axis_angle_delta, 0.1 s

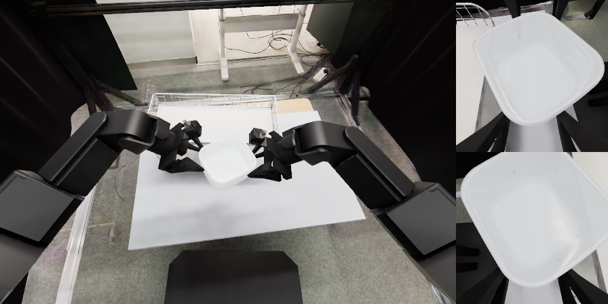R 452 -35 257, 3 69 -72, 100 -6 -2, 52. L 460 96 272, -2 -71 -70, -100 3 -1, 52. Base. Camera 219 25 723, 50 1 -86, 1 -100 0

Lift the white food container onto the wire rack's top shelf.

right position: 0.6 1.2 1.1; rotation: 0.90 -0.27 0.35 2.4; gripper: 5.1
left position: 0.4 -0.2 0.4; rotation: -0.93 0.01 -0.36 1.4; gripper: 5.2
base: 0.0 0.0 0.0
